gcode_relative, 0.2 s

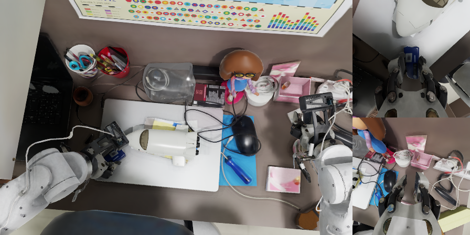R 449 -362 162, 74 18 -65, 24 -97 0, 22. L 304 133 57, 29 -33 -90, -75 -66 -1, 31. Camera 203 -59 1029, 23 2 -97, 9 -100 0

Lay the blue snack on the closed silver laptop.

T1 G91 G1 X0.0 Y0.0 Z0.0 A0.0 B0.0 C0.0 S22.1
T2 G91 G1 X-0.4 Y-5.8 Z-2.7 A0.0 B0.0 C0.0 S26.2
